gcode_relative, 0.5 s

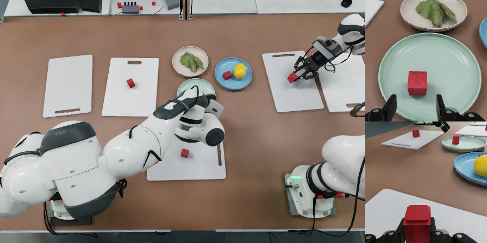R 517 -544 65, -44 76 -48, 87 49 -3, 32. L 353 -35 75, 67 12 -74, 18 -98 0, 55. Camera -92 26 1038, 36 1 -93, -1 -100 -1

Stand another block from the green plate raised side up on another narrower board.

T1 G91 G1 X4.0 Y-13.8 Z-8.1 A2.3 B1.0 C0.7 S0.2
T2 G91 G1 X0.0 Y-0.1 Z-0.7 A0.0 B0.0 C0.0 S55.3
